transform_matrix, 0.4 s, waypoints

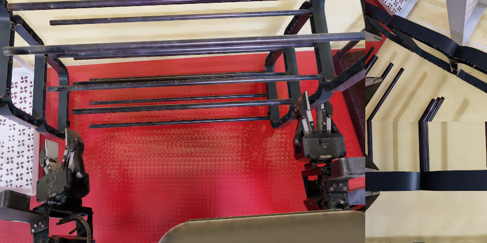R 342 -218 259, 100 0 1, 0 -100 -4, 23. L 287 284 248, 95 16 -27, 27 -85 46, 51. Camera 164 50 902, 22 -1 -97, -5 -100 0
right matrix: -0.005 -0.001 1.000 0.342 -0.040 -0.999 -0.002 -0.218 0.999 -0.040 0.005 0.259; gripper: 0.023
left matrix: 0.159 0.269 0.950 0.287 0.507 -0.848 0.155 0.284 0.847 0.457 -0.271 0.248; gripper: 0.051

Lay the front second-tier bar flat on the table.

right matrix: -0.005 -0.002 1.000 0.342 -0.042 -0.999 -0.002 -0.218 0.999 -0.042 0.005 0.259; gripper: 0.000
left matrix: 0.156 0.471 0.868 0.297 0.819 -0.553 0.153 0.207 0.552 0.687 -0.472 0.248; gripper: 0.036
